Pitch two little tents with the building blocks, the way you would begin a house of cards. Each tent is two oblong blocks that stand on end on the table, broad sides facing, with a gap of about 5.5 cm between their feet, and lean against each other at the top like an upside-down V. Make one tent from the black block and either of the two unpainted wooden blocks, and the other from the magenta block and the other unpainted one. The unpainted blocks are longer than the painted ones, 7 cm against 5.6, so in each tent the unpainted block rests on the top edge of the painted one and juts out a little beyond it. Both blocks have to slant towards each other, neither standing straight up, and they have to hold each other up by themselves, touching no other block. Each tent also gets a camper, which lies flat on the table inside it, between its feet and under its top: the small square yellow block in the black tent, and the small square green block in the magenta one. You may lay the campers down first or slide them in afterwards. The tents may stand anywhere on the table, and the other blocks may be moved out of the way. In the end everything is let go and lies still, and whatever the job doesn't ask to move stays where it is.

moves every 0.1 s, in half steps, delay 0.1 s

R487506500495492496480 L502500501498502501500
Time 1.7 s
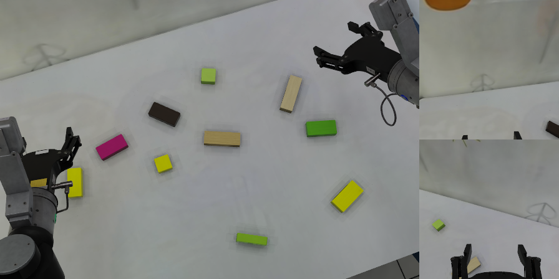C575 R553705352449556565580502560071e592699236 L432706309486558580598500518071e453698183

R473510500492486493480 L504502501496504501500
R460512503489478488487 L507502504492510500500
R451514502486474485500 L508504502488514498500
R450512506487472481500 L505500504487518500500
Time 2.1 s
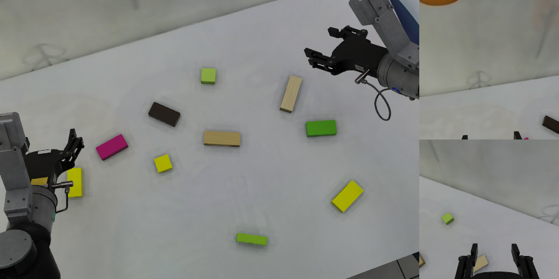C575 R546708351445564554572503569052e597697243 L433707309490562578599500513071e450697184

R448512505487470481500 L507502504485520500500e418470517
R450510506489472482500 L507502506485518502500e393452514
R452510507489472480500 L501502504486518506500
R450510506490472478500 L501502504486520506500
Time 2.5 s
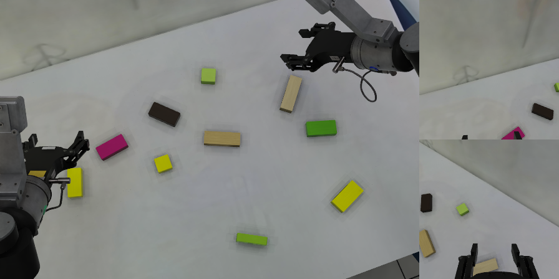C575 R535712351444575535557503582052e602690259 L436708310501570571600499499071e434690188

R452510508492472479500 L503504503484520504500e413434524
R450510508494472479500 L499502504484520506500
R450510508494472479500e492434583 L498502506486520506500
R448508507496470480500e484430581 L503502505486520506500
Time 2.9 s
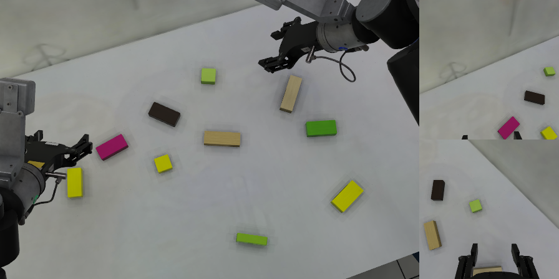C575 R522716350451586515536504593052e599679277 L439709310512579561598499482071e417677193

R458510515499472475500 L503502503486518506500
R451510510499472477500 L501502504486518506500
R446510507498472479500 L501502504486518506500
R467504505500484487500e470454539 L497500503492512506500
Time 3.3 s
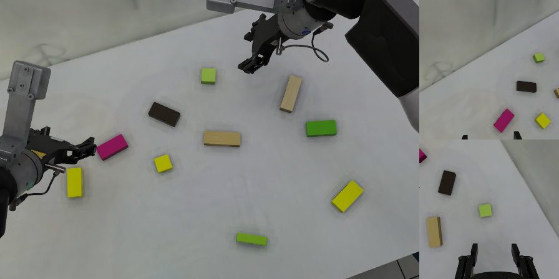C575 R514720352464593505516501599052e593668290 L441710310517585550595499469071e409666200

R472504504501486490500e478456531 L497498503494508505500
R484512510502486486500 L501502502494508505500e482462518
R474510505499486489500 L499500502494508505500e482460518
R476508503500488492500 L495500503496506505500
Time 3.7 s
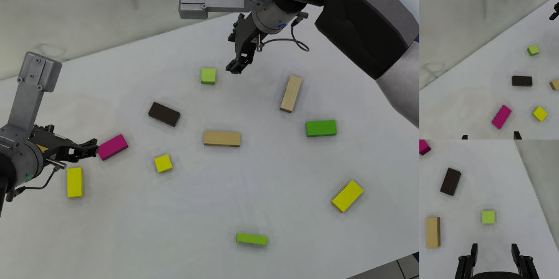C575 R509721352470595502508501600052e587662295 L442711310518587545593499464071e406660203

R487502502502494494500e487470517 L497498503
R489504501501496496500e493468515 L499500502498502501500
R500504508502494492500 Le489470509
R494506505502494494500 L501500502498502499500e487464509
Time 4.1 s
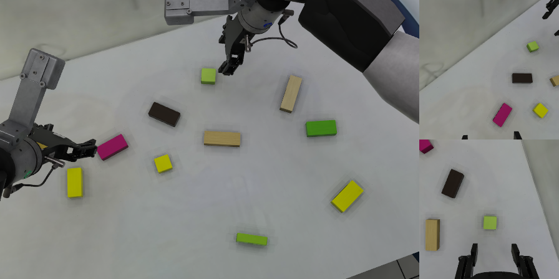C575 R506723352474597500503500600052e583658298 L442711311519588543592500461071e405657205

R489506503501494496500 L491498502499502504500
R489508501499494496500e484478510 L496498501
R489506501499494496500e484472512 L501500502498504499500
R496500507503496497500 Le491468508
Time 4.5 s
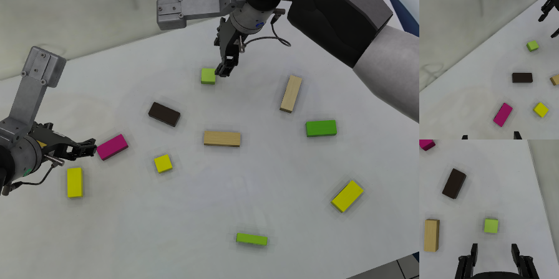C575 R504725352477597499498501600052e579655300 L442711310519589542591500459071e404653206

R499498504 Le492472506
L492496500
hold
hold
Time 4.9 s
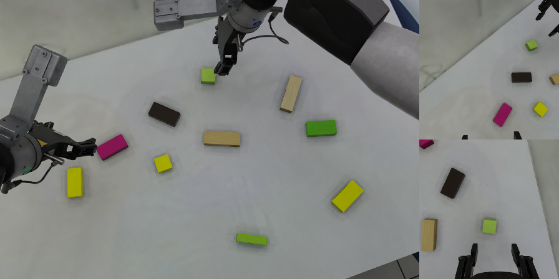C575 R503724352477597500497500600052e579653300 L441710311519589542591500459071e403650207

hold
hold
hold
hold
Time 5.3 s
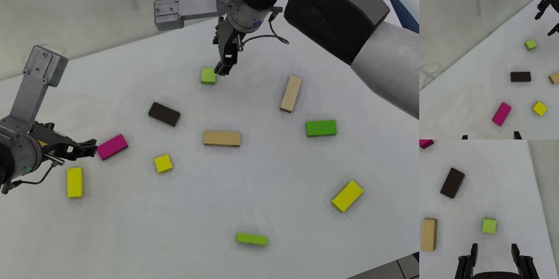C575 R503724352477597500497500600052e579654300 L442711311519589542591500459071e403650207

hold
hold
R489524495500506500500
R478548489500510500500
R481540486498506499500
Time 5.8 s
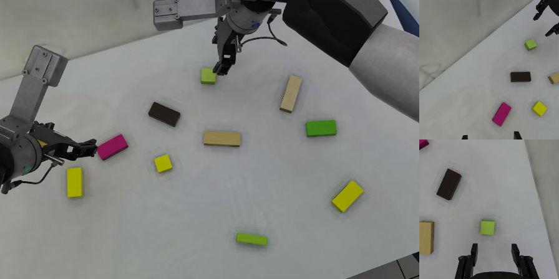C575 R502729352477597502501499600052e577655299 L442711311519589541591500459071e403650207

R487536488498506499500
R487536494498508499500
R486540490498506499500e482510497
R492522493e492500500
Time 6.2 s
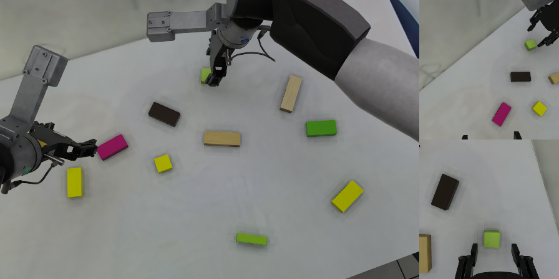C575 R499735351477597502505499600052e575659298 L442711311519589541591500459071e403650207

R501518498
R499518502
R501522498
R499518498
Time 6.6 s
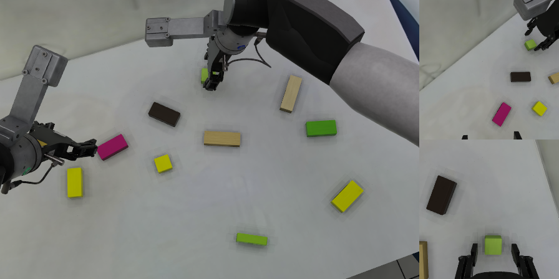C575 R499739350478597502505499600052e573660298 L442711311519589541591500459071e403650207

R499516498
R499514498
R499514498
R498514499
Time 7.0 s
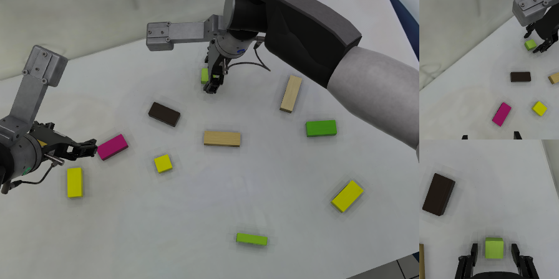C575 R499742350478598502505499600052e572661297 L442711311519589541591500459071e403650207

R498510499
R498504499498500499468
R498500499498500499468
R498500499500500500479
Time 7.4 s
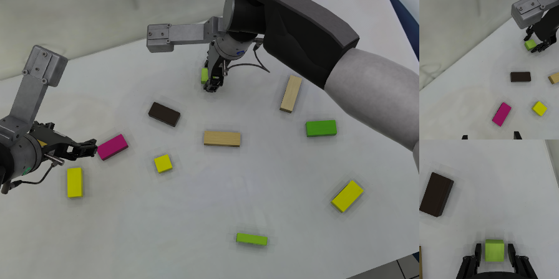C575 R499744350478598501505500600034e572661297 L442711311519589541591500459071e403650207

R500500500500500500492
R501500498500500500492
R500500500500500500492
hold
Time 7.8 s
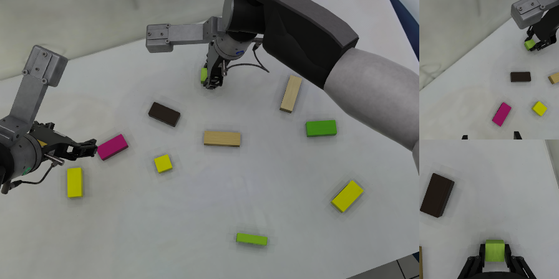C575 R499744350478598501505500600028e572661297 L442711311519589541591500459071e403650207

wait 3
R502476492
R506452487500498500490
R523442465502492501490
R538446443502486501490
R543468432500486500490
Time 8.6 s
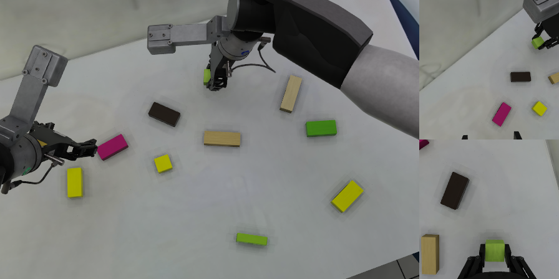C575 R502733343478597501500499600028e581659297 L442711311519589541591500459071e403650207

R540484435500488500490
R537492440498488499490
R536498442498488499490
R539502439500488500490
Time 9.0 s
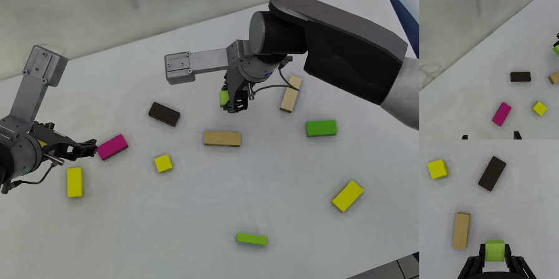C575 R509730331478597498491500600028e595658295 L442711311519589541591500459071e403650207

R537504440500490500490
R537506440499490498490
R537508438500488500490e547488483
R536512442500490500490
